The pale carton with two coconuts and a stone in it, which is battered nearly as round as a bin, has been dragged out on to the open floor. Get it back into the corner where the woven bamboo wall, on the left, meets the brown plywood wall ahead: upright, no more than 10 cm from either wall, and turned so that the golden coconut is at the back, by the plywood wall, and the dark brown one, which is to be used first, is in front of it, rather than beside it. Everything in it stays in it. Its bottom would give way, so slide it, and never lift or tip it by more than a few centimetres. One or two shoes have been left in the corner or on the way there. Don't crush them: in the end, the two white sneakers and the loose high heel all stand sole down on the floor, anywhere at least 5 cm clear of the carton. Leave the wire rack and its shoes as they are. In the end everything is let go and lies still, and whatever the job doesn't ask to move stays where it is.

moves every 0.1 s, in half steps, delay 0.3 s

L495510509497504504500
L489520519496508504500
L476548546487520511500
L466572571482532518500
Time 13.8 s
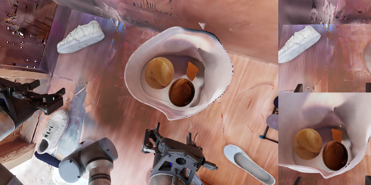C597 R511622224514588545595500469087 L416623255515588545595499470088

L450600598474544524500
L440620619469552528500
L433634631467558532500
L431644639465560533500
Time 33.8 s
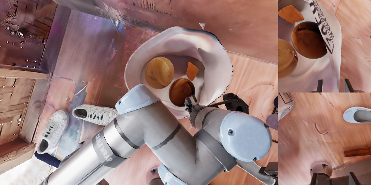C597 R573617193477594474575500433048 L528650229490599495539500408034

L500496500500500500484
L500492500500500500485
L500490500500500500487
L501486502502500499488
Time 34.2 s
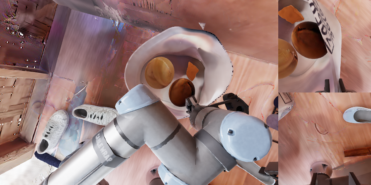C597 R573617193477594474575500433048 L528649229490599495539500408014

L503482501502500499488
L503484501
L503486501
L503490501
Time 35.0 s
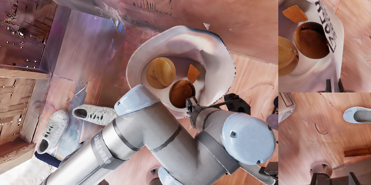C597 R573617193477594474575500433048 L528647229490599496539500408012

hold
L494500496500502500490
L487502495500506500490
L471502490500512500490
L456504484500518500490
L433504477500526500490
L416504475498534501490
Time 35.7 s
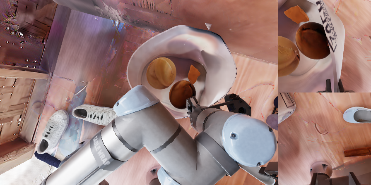C597 R573617193477594474575500433048 L527647229490599496538500408012

R491502509 L395504474498542501490
R481504516 L378504474498550501490
R456510537 L367504479500554500490
R433514553 L360504482500556500490
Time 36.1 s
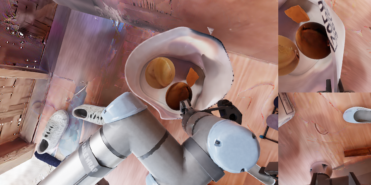C597 R573617193477594474575500433048 L520647227490599497529500404011

R407520573 L355504491500558500490
R386524590 L354504499500558500490
R373528601 L355504509500558500490
R364530608 L357504517500558500490
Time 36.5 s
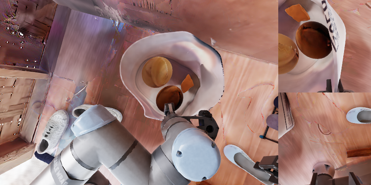C597 R569618197477594474575499433048 L505647224490599499508500400010

R360530609 L357504526498558501490
R356530611 L359504534499558503490
R356530611 L362504541499558503490
R356532611 L364504550501558502490
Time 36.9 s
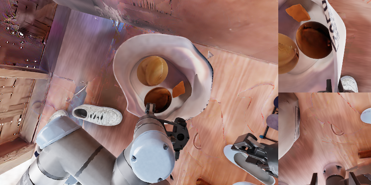C597 R555621209478594474575499433048 L488647225490600502483500401010

R356532611 L368504558500558500490
R356534611 L370504567500558500490
R362534609 L381504570500554500490
R368536603 L391504572500552500490
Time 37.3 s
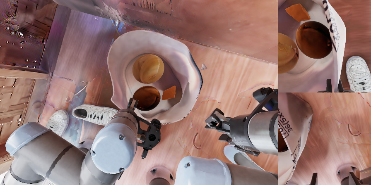C597 R538624223478594474575500433048 L472647230490599504460500408010

R384532591 L408504566498546501490
R399532579 L423504561498540501490
R423526561 L442504549498530501490
R443522546 L456504537500524500490
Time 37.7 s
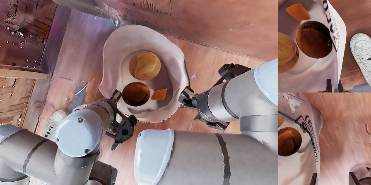C597 R522628236478594474575499433048 L457647239492599507440500420010

R463514529 L472504525500514500490
R478508518 L483504515500508500490
R489504510 L491504509
R494500505 L496504504
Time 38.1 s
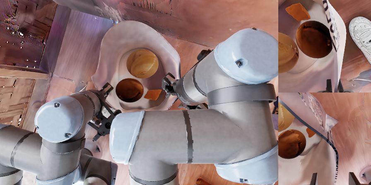C597 R512632243478594474575499433048 L449647245492599508429500429010

L498504501
L498504501
L500504500
hold
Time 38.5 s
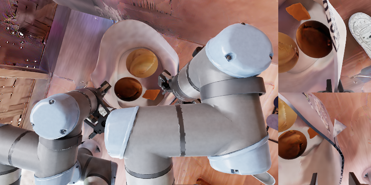C597 R510633245478594474575499433048 L448647246492599508427500431010

hold
hold
hold
hold
hold
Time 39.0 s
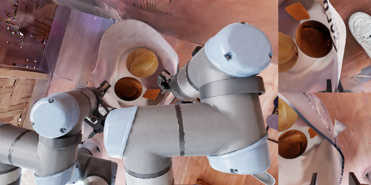C597 R509632245477594474575499433048 L447647247492599508427500431010

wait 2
R498504492500502500500
R496506484500506500500
R493518468500512500500
R490530453500518500500
R488544453500518500500
R484554454500516500500
R481562462500512500500
R480566470500508500500
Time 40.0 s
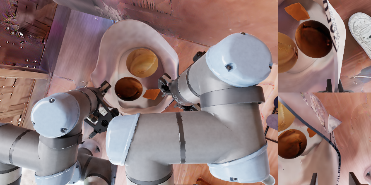C597 R509634242476594475572500430048 L448647246492599508427500431010

R482558478
R486548485
R490534489500500500486
R493522495500500500486
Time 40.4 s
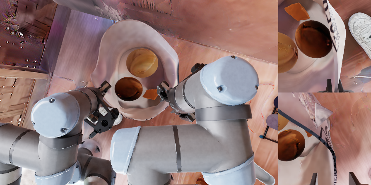C597 R507640238475594477568500426048 L448647246492599508427500431010

R496512496498500501486
R496508497
R496504497
R499504498
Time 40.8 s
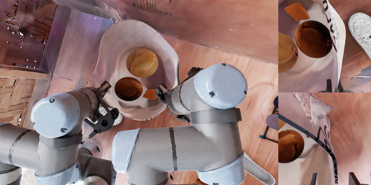C597 R506645236475594477567500426043 L448647246493599508427500431010

R499504498
R499504498
hold
hold
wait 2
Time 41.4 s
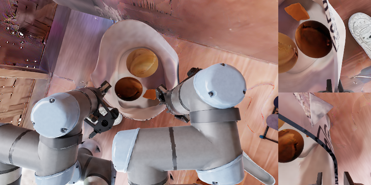C597 R506645236475594477567500426034 L448647246493599508427500431010

R501498502502500499488
R501498502502500499488
R501498502502500499479
R501498502502500499479
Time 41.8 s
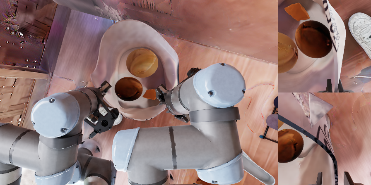C597 R506645236475594476567500426034 L448647246493599508427500431010

R500496500500500500480
R500494500500500500484
R501492502500500500485 L502500504
R503488505500500500486 L501500506
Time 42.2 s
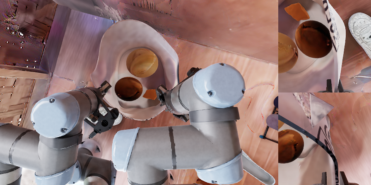C597 R506645236475594477567500426018 L448647246493599508427500431010

R503482510501500502492 L503500510
R503478514501500502493 L504500512
R503482514501500502493 L503500510
R501486511 L501500506
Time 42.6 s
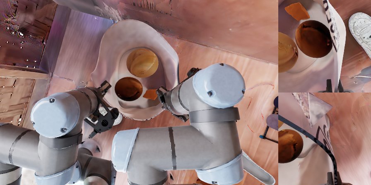C597 R506645236475594476567499426006 L448647247493599508427500431010

R500490509
R501492506
R501494506
R500494504
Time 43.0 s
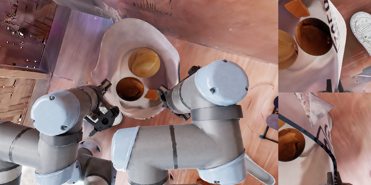C597 R506643237475594476567499426007 L448647248493599508427500431010

R500496504
R499496503
hold
hold
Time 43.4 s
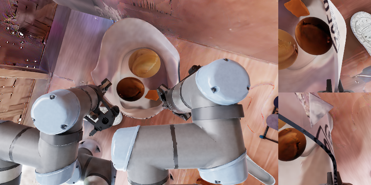C597 R506643237475594476567500426007 L448647248493599508427500431010

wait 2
R495502503 L495502503
R489502505 L489502505
R473502513 L474502511
R461502520499498498492 L459502516
R441502529 L441502525499498498490
R425502537499496498492 L424500531
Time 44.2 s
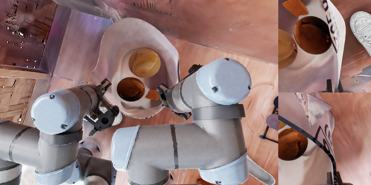C597 R506642238474594477567500426008 L448647248492599508427500431010

R407502546500494500492 L407500537499496498490
R394504552 L394500543
R385504557500494500492 L384500546500494500490
R380504559 L379500549500494500490
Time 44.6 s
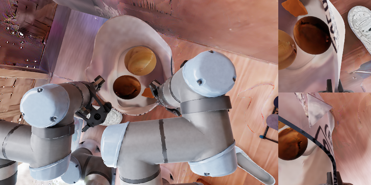C597 R499642241475594476568500427008 L441647251493599507428500431010

R376502561500494500492 L375500550502494499490
R375502562 L374500551502494499490
R373502563500494500492 L372498552
R373502563500494500492 L372498552502494499491
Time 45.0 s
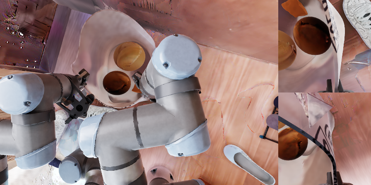C597 R486642248475594476570500428008 L428647256492599507429499429009

R373502563502494499492 L373498554
R373502563502494499492 L375498553500494500491
R375502562502494499492 L375498553
R375502562499494498492 L375498553500494500491
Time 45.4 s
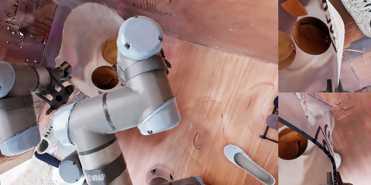C597 R471642255476594475571500430008 L413647262492599507431500428009

R375502562 L373498554
R373502563499494498492 L373498554502494499491
R379504558 L378500551
R384506555500494500492 L385500548502494499491
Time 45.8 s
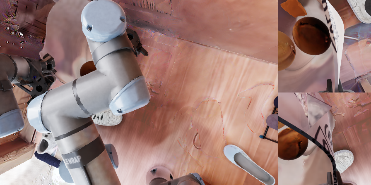C597 R457642263476594475573500432008 L398647269492599506433499426009

R399508548 L401502543
R413510541 L413504536
R431510532 L432506529
R447512524 L449508523
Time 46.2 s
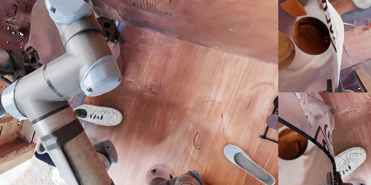C597 R442642271477594474574500433008 L383647274492599506434499425009

R465510515 L468506516
R479508508 L480504510
R488506504 L490502507
R494506501 L496502504
